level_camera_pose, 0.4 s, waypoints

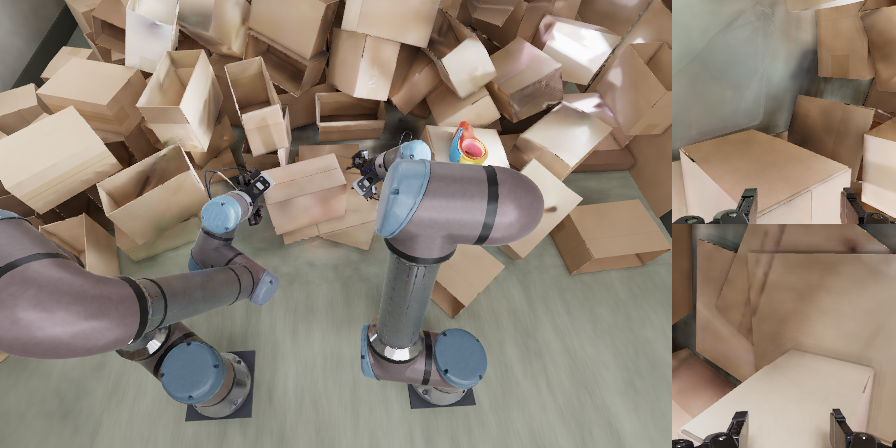R 41 910 723, -51 78 38, 22 54 -81, 60. L -249 857 616, 3 73 69, -21 -67 71, 60. Camera 1119, -1 86 52, 100 1 0
R510728431449578538522554419060 L438714404503573569479433571060

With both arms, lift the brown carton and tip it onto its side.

R508733432454571554522567429060 L434721404500556583483419556060
